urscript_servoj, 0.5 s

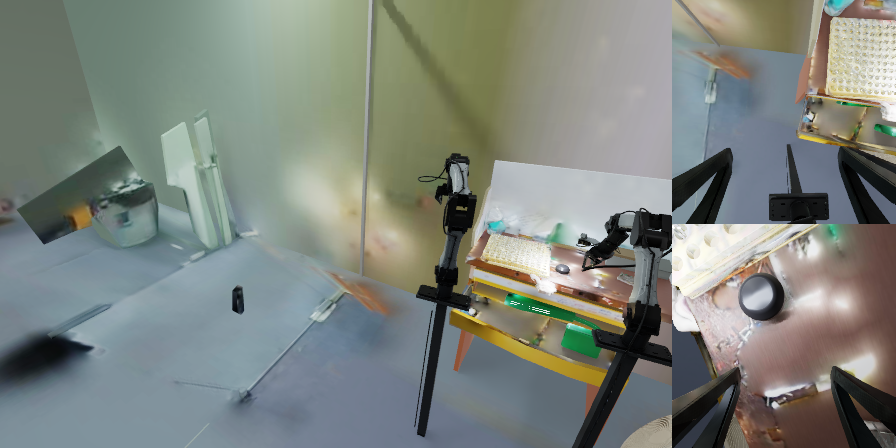R joints 2 127 105 -62 -19 -56, 452 -244 75, 9 33 -94, 86 -50 -9, 85. L joints 14 76 99 -84 6 12, 274 359 326, 49 0 -87, 0 -100 0, 98. Camera -1213 213 866, 82 40 -42, 44 -90 0
servoj([0.0285, 2.2115, 1.8328, -1.0826, -0.3284, -0.9829]) # right
rq_move(35) # right
servoj([0.2387, 1.3330, 1.7286, -1.4636, 0.1130, 0.2126]) # left
rq_move(0) # left

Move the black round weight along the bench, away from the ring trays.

servoj([0.1527, 2.1529, 1.7790, -0.9973, -0.2704, -0.8569]) # right
rq_move(33) # right
